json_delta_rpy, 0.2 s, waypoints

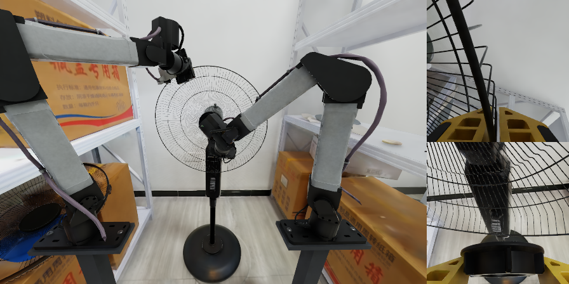R 305 -58 871, 85 -1 -53, -5 -100 -6, 50. L 371 71 1195, 97 -25 -6, 14 30 94, 4. Camera -308 -4 1127, 95 -3 -32, -3 -100 2

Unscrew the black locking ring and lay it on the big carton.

{"right": {"position": {"x": 2.2, "y": -15.5, "z": -28.6}, "rotation": {"roll": -2.2, "pitch": 4.4, "yaw": 2.3}, "grip": 0.09}, "left": {"position": {"x": 0.1, "y": 0.0, "z": 0.0}, "rotation": {"roll": 0.1, "pitch": 0.0, "yaw": 0.0}, "grip": 0.00}}
